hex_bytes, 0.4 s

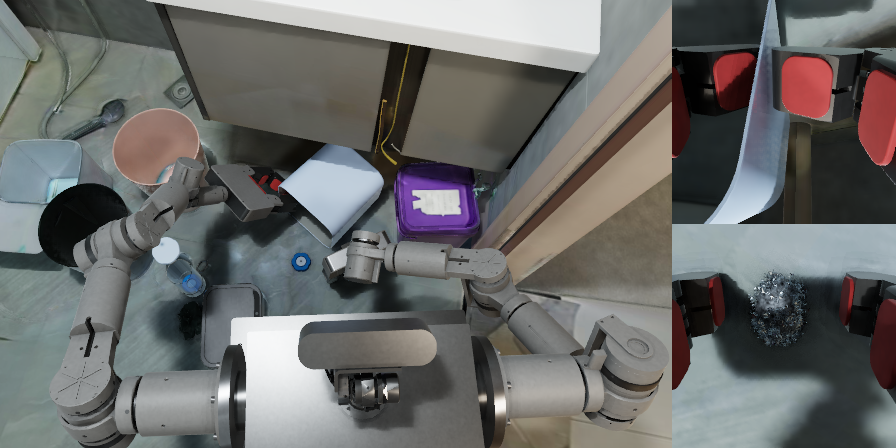R 47 1551 426, -5 99 12, 91 -1 42, 106. L -141 1493 671, 50 76 42, -63 -1 77, 1. Camera 1570, 0 94 34, 100 0 0

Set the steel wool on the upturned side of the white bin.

7C57F38297F98097F4D4B800800800800800800FFF
